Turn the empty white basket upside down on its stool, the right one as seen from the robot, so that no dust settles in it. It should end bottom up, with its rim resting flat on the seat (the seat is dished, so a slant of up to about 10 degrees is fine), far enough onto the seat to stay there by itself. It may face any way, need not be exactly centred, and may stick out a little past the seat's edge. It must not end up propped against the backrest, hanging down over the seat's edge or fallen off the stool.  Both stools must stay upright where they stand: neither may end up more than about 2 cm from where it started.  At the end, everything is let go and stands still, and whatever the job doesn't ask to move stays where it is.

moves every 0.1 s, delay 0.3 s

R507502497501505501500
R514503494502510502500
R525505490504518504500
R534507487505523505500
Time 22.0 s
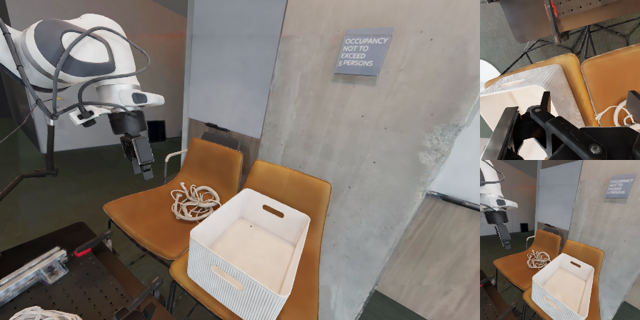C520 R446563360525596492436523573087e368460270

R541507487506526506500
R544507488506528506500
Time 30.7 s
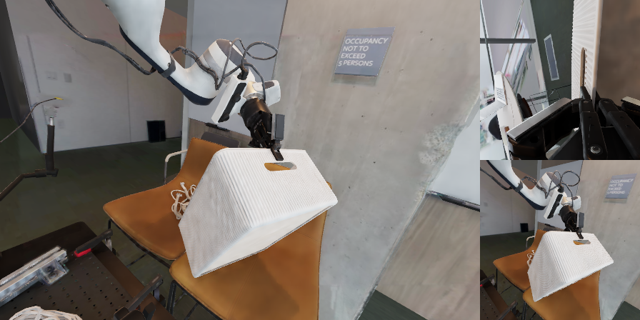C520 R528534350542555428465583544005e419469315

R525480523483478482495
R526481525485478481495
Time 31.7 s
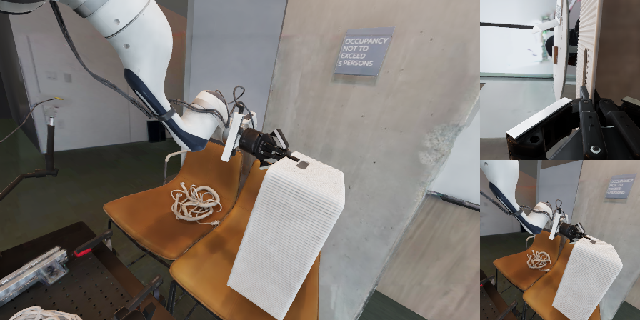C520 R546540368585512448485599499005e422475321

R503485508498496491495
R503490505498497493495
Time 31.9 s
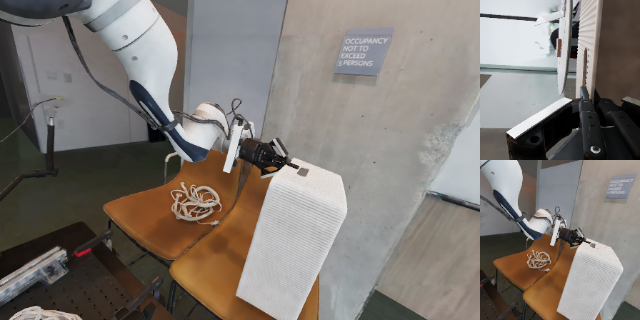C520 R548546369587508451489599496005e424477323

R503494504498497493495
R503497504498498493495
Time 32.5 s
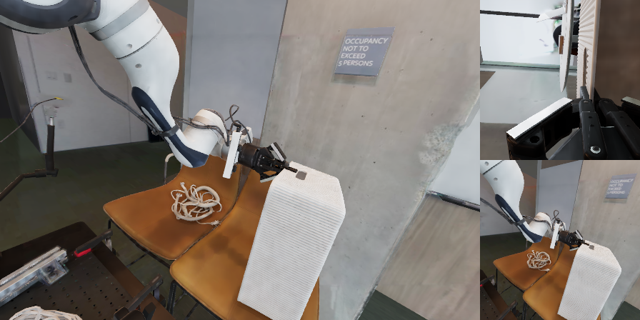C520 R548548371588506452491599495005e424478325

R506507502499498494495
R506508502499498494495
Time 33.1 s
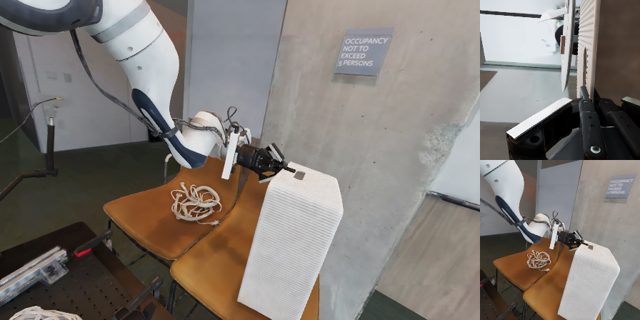C520 R547548371588504452492600494005e424479326

R508507500500498495495
R508507500500498495495
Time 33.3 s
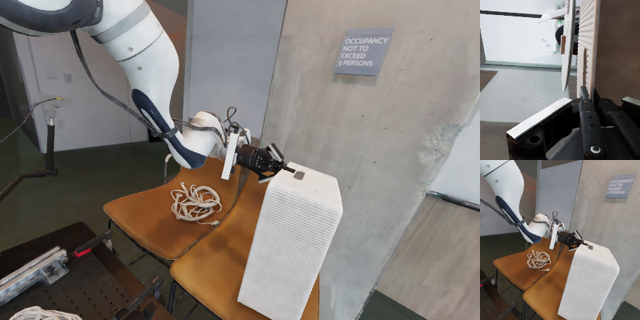C520 R547548371588504452492600494005e424479326

R508507500500498495495
R508507500500498495495
R508507500499498496540
R508507500499498496540
R508506501499497496540
R507500504500497495537
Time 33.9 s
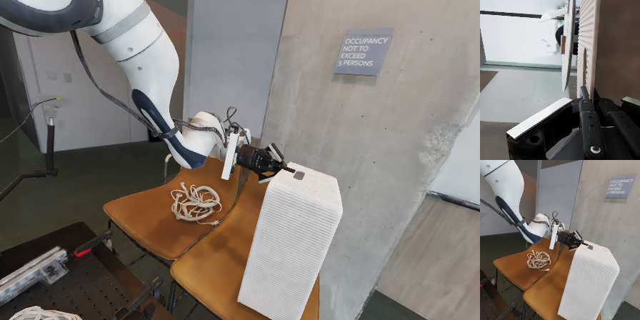C520 R547549371588504452492600494006e424479326

R504494506500497496528
R501491507501498498519
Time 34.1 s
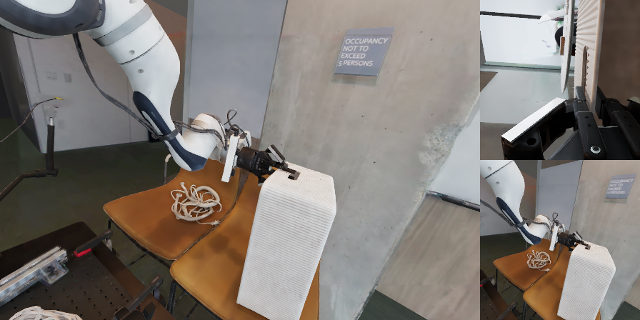C520 R547551370587504452493600494021e425480327

R500492506500499499510
R499495503
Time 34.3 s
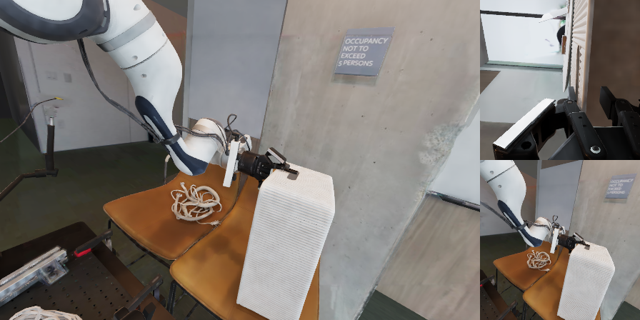C520 R549552370588501453495600493039e426481327

R499498500
R500500497
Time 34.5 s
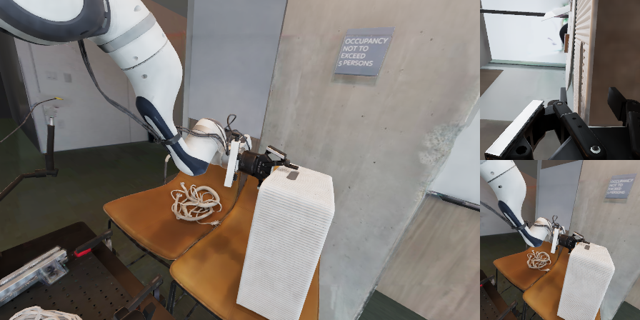C520 R549551371588500453496600493053e425481328

R500500497
R499500498
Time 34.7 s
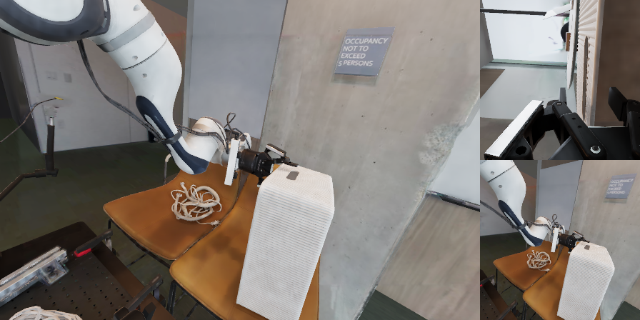C520 R549550372589500454497600494053e425481328

hold
hold
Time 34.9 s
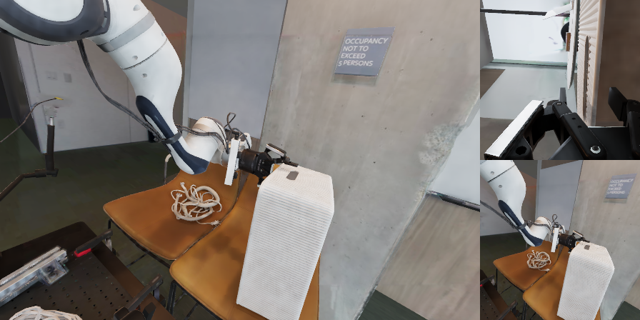C520 R549550372589500454497600494053e425481328

R496501500502499504500
R493502501505499507500
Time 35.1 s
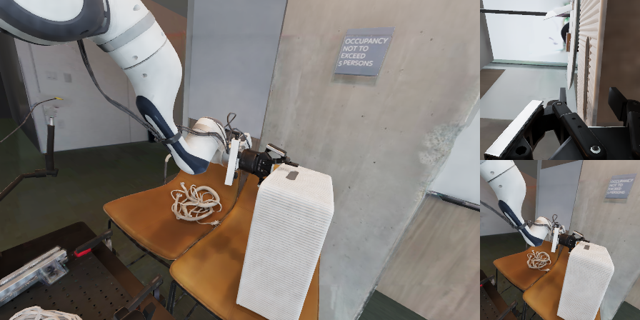C520 R549550372589500454497600494053e425481328

R486502502509498512500
R479502501513499517500
R471499500516499521500
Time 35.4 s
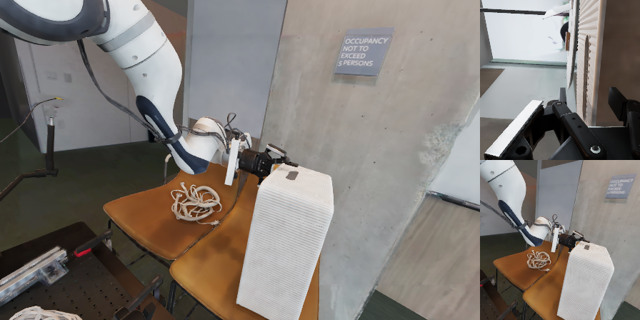C520 R549550372589501454496600494053e425481328

R466496500517499523500
R464492499517498524500
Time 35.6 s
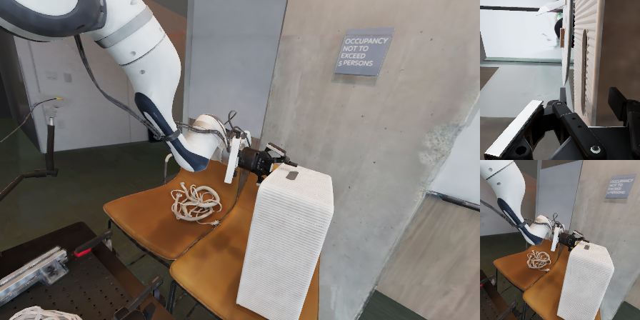C520 R548551374590507456492600499053e424480327

R464491497517498524500
R468490495518497524500
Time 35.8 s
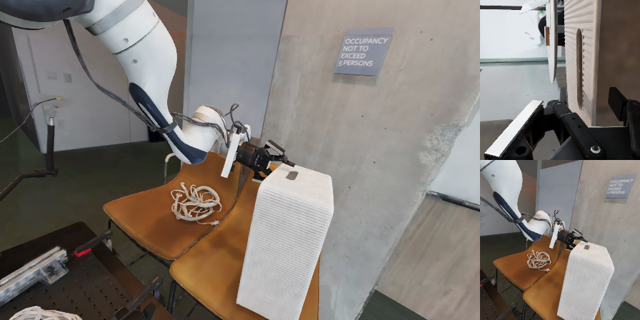C520 R546551375589519458482598507053e422476323

R471490493518497524500
R477491491517497524500
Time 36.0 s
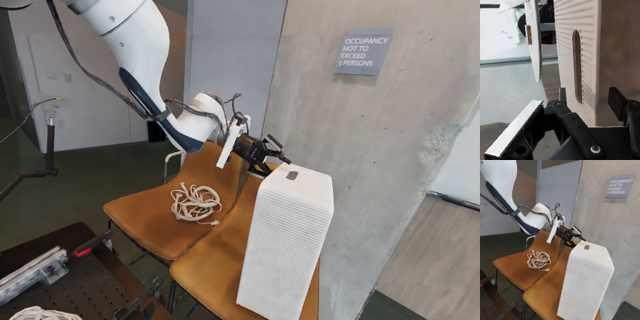C520 R542550377586532461471595515053e419472319

R482492490517498524500
R487494490517498524500
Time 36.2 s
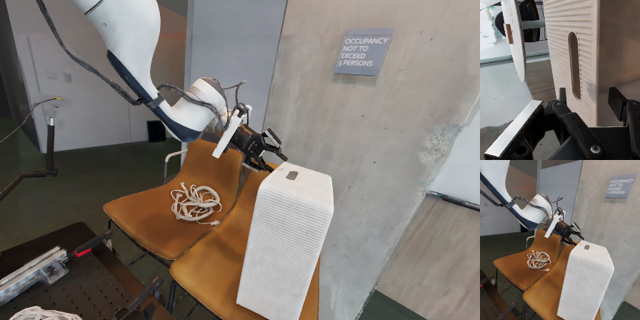C520 R538547377583546467461589524053e416468313

R491497491517497524500
R495500491517497523500
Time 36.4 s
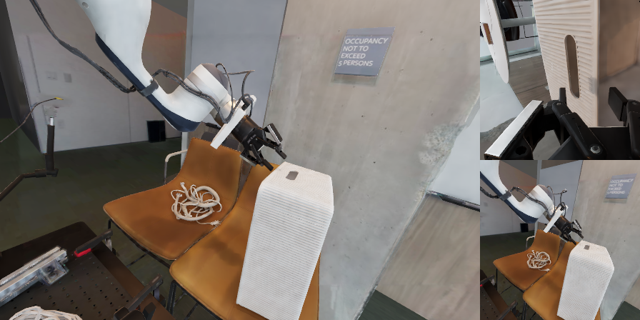C520 R536545377577558473450581531053e414465309

R496502492517497523500
R498504493517497523500
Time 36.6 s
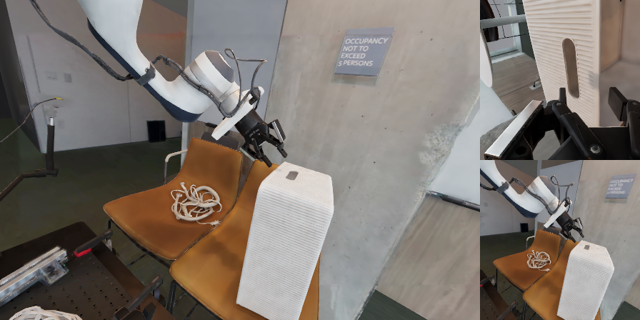C520 R535543376570568480441571538053e412463305

R498504495517497524500
R500504497517496523500
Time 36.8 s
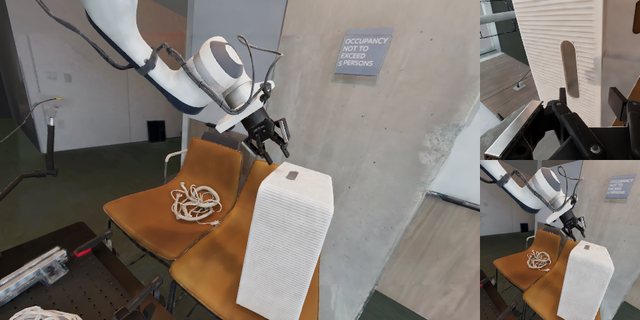C520 R536542374562577488433561543053e412462302

R502504499517496523500
R503505501517496523500
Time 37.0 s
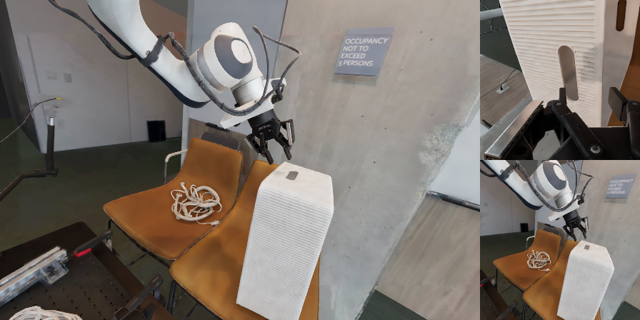C520 R536542373553585496426549547053e412462300

R503508502517496524500
R501509506512496519500
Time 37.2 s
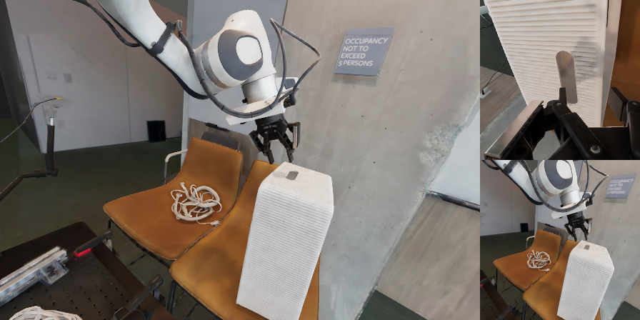C520 R536542371544590505421536550053e413462299

R501511508512496520500
R500511510513496522500
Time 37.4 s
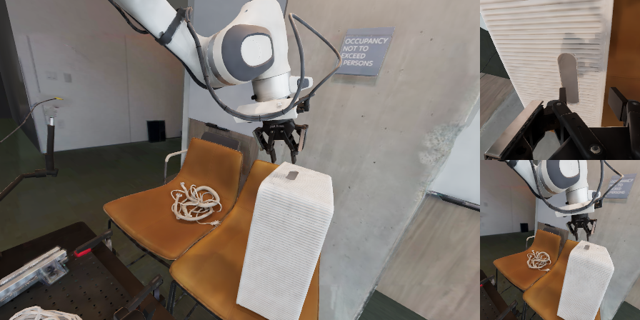C520 R537542370535592514418524552053e414462298

R498510511511496519500
R501509509513495520500
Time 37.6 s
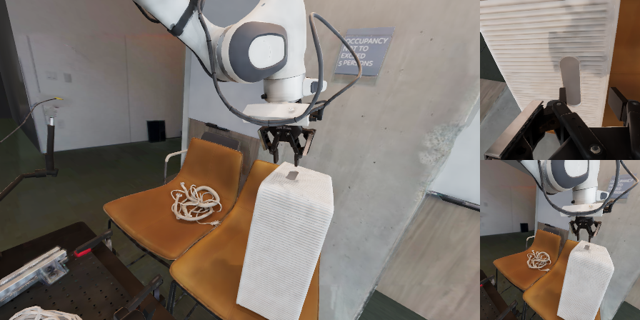C520 R539542368528594521416514552053e416463298

R500509510515495522500
R498507511512496518500
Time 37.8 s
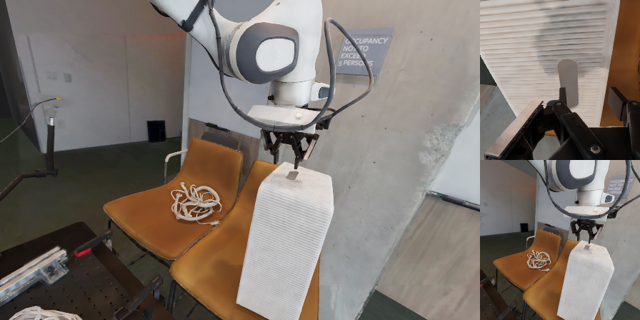C520 R539543368520594527415504552053e419464297

R499505510508496513500
R497503512505497508500
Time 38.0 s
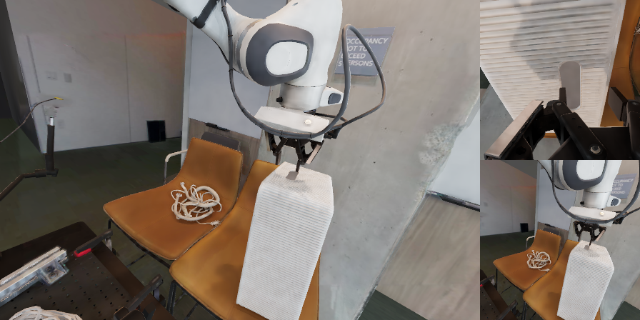C520 R539544368513594532414495551053e422466297

R493501514504497507500
R491500513503497506500
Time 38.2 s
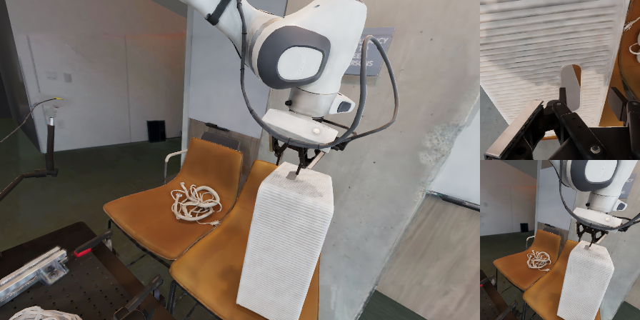C520 R540545367506593537414486550053e426467297

R491500511503497506500
R494501507502498505500
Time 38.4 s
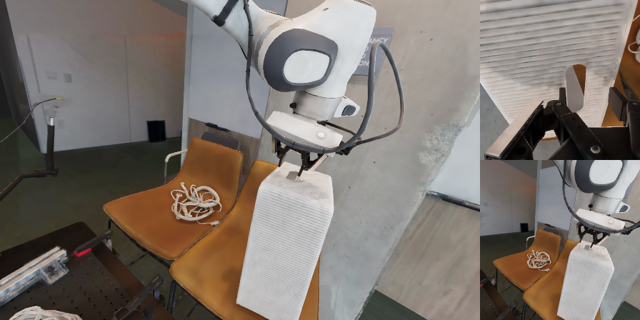C520 R541546368505592538414484549053e427468297

R497502504501499503500
R499503501
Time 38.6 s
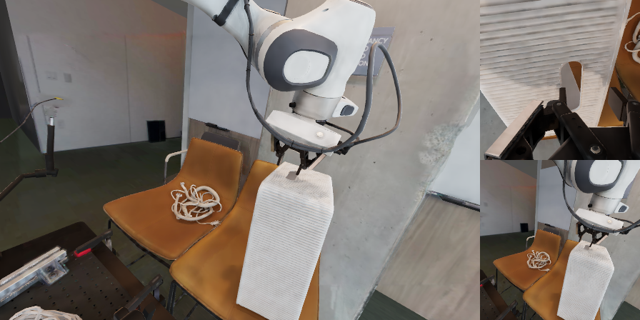C520 R540545369503592539414482548053e428468297

R499502500
hold
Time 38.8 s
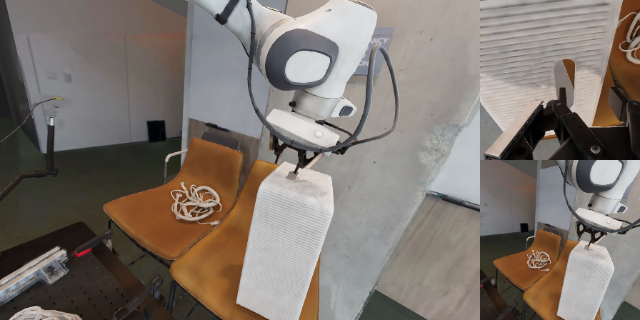C520 R539545371501591540414480547053e428469297

hold
hold
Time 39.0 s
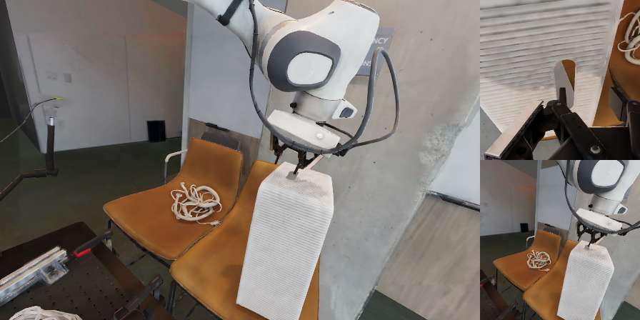C520 R539546371500591541414479547053e429469297

hold
R498500499501499501500
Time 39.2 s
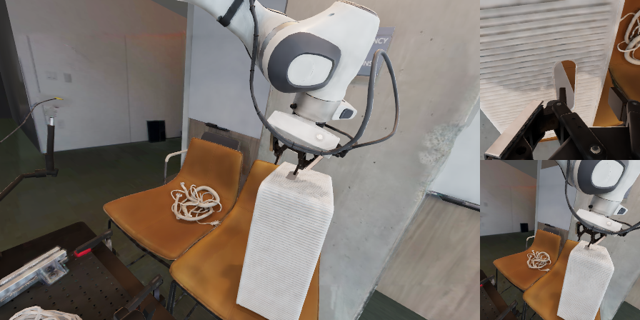C520 R539546371499591541414479547053e429470297

R497501499501498501500
R497507502
R498512504
R498515506
R499517506
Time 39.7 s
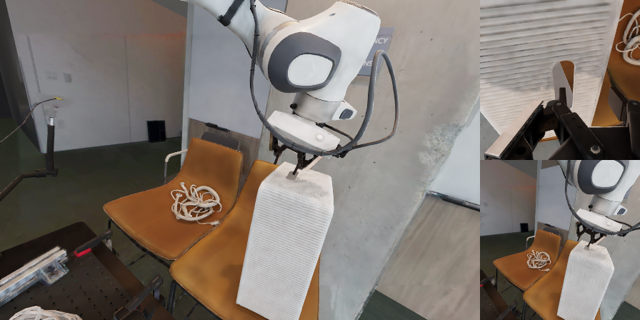C520 R539546371499591541414478546053e429470297

R500516506
R501515505
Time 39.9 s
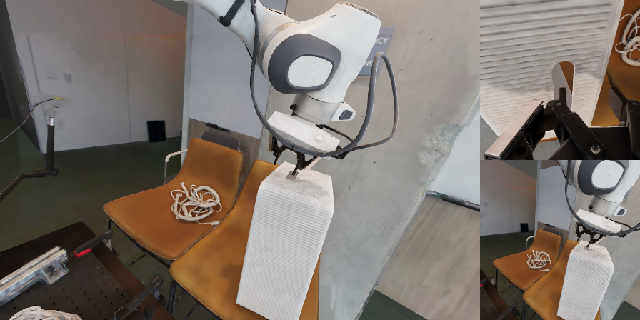C520 R538547371498591541414477545053e430470297

R502514506
R503513506
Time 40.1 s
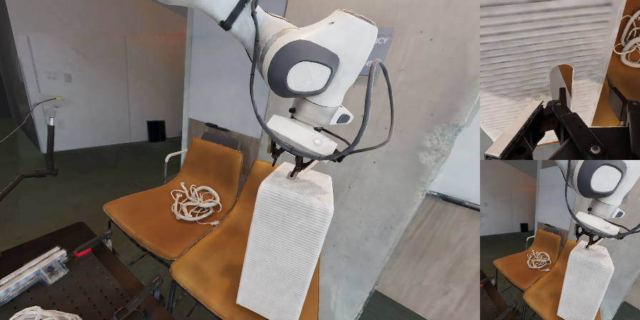C520 R538549372496591541414476545053e430470298

R503512506
R503510504
